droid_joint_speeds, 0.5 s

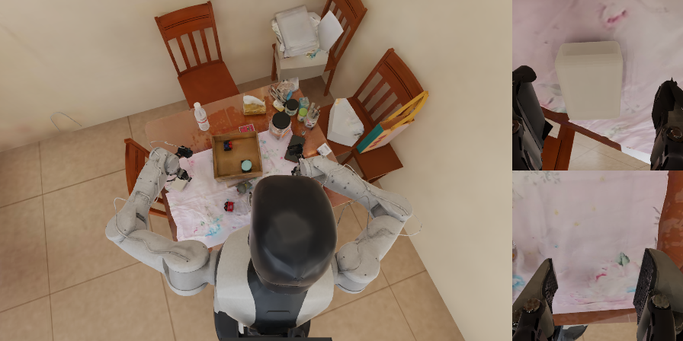R joints -17 -42 10 -107 -18 43 72, 425 -164 131, 26 7 -96, 29 -96 1, 65. L joints 40 -30 -35 -79 22 -15 -74, 415 426 68, 4 -3 -100, -47 -88 1, 85. Camera 35 58 1255, 33 -1 -94, 1 -100 1

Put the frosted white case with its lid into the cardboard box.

[0.00, 0.00, 0.00, 0.00, 0.00, 0.00, 0.00, 0.45, -0.02, 0.09, 0.09, -0.05, -0.06, 0.03, 0.04, 0.29]
